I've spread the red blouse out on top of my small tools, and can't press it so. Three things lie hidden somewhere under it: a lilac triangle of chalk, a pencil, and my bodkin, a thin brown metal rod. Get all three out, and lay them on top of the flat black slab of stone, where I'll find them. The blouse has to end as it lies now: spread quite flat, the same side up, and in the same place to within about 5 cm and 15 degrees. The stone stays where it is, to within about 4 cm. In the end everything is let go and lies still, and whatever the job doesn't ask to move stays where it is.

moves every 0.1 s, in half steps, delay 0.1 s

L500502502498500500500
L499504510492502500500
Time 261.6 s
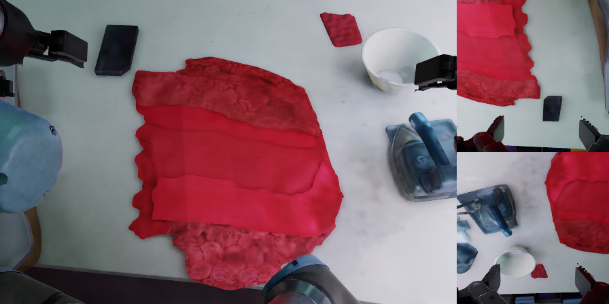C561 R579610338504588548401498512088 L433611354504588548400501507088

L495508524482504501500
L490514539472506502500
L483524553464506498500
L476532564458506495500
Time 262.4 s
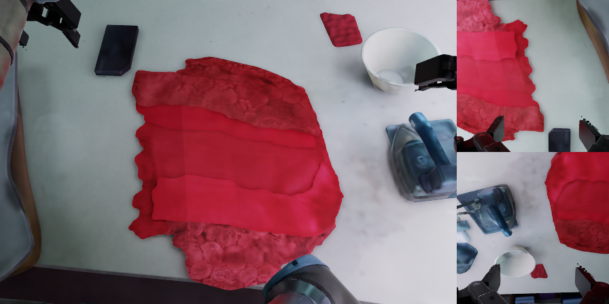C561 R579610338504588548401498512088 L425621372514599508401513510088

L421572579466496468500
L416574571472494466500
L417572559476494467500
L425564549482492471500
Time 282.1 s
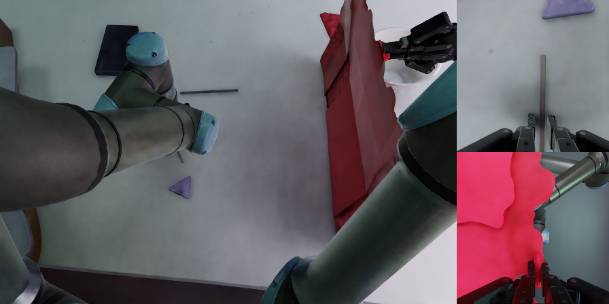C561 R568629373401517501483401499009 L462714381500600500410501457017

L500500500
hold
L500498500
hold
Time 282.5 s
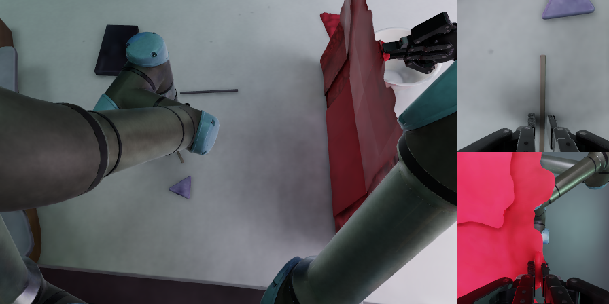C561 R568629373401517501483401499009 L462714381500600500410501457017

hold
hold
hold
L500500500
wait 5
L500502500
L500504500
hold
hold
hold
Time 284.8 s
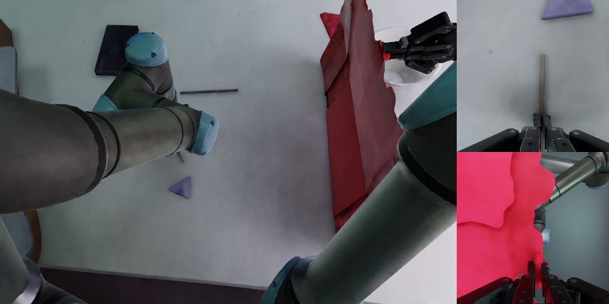C561 R568629373401517501483401499009 L461714381501600501410501457006

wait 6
L500488500
L500476500
L502452502
L502436502
L502452504
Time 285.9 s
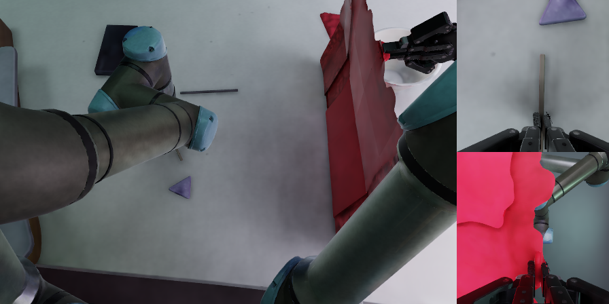C561 R568629373401517501483401499009 L461708380500600500410500457006

L502480502
hold
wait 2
L499498510
L496496534500504500495
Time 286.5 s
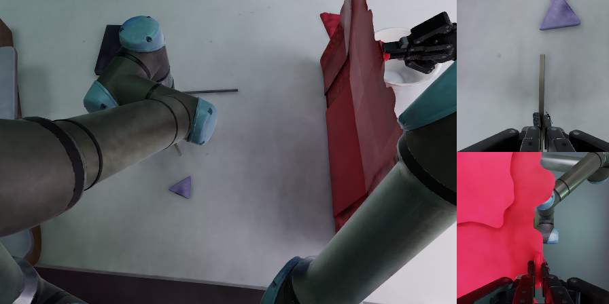C561 R568629373401517501483401499009 L461704381501600501410501457006

L488490567500510500495
L478488601500516500495
L463486626498520500495
L447490647498524500495
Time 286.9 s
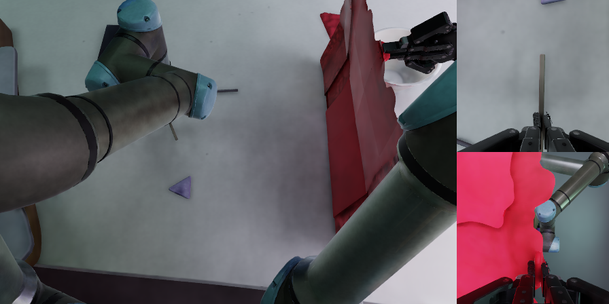C561 R568629373401517501483401499009 L458702397501600501406501465006

L429492656500526500495
L411496662500528500495
L397500656500528502495
L383504647498528502495
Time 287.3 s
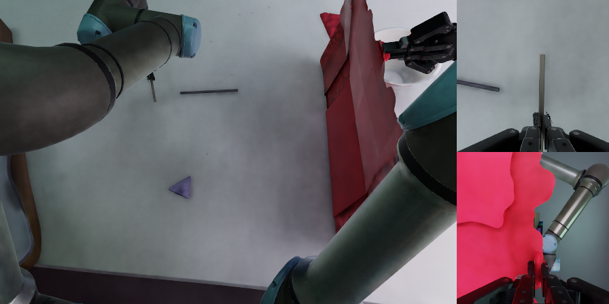C561 R568629373401517501483401499009 L443700427500600500402500482006

L376510632500528500495
L375512614500526500495
L381516591500522500495
L396514568498518500495
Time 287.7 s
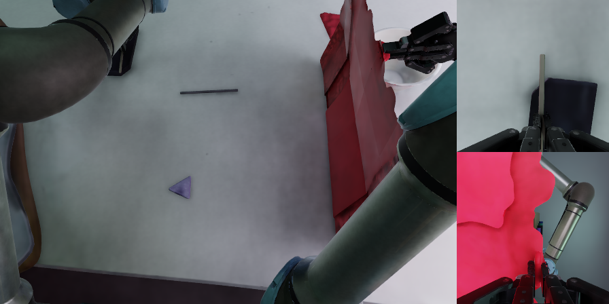C561 R568629373401517501483401499009 L420702449500600500400500499006

L417514549498514500495
L450510529500510500495
L477506511
L494502502
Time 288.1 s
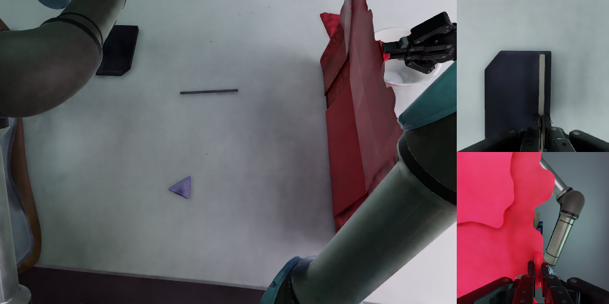C561 R568629373401517501483401499009 L409704455500600500400500506006

hold
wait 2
L502512504
L504520508
L506520508
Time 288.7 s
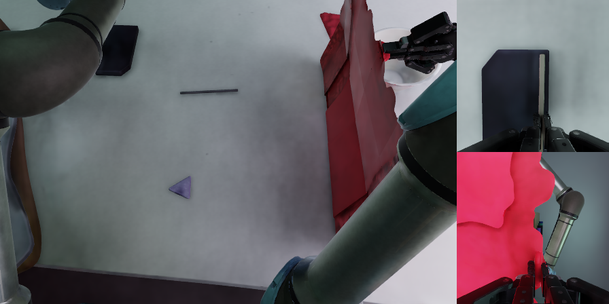C561 R568629373401517501483401499009 L409705455500600500400500506006

L504518506
L502520502
L500518500
L500512498
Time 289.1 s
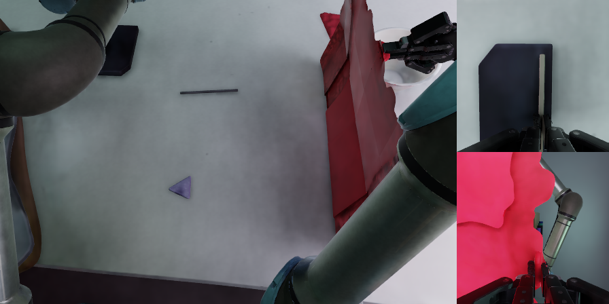C561 R568629373401517501483401499009 L410708457500600500400500506006

L500506498498500500514
L500504498498500500509
L500502500500500500509
hold
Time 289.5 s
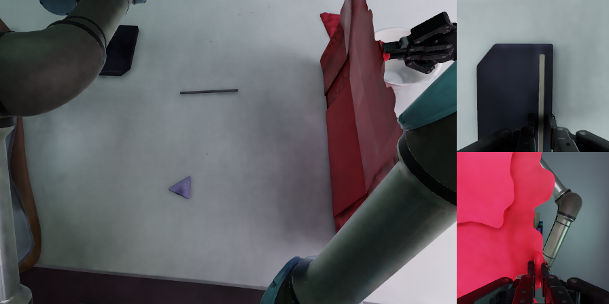C561 R568629373401517501483401499009 L410709456500600500400500506015

hold
hold
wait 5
L500484500
L500470500
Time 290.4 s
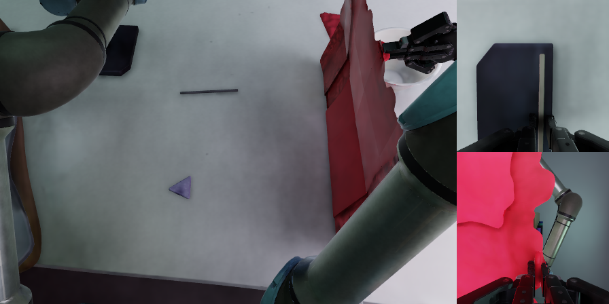C561 R568629373401517501483401499009 L410709456500600500400500506015

L500452500500500500540
L500446500500500500540
L500462500500500500540
L500484502500500500540
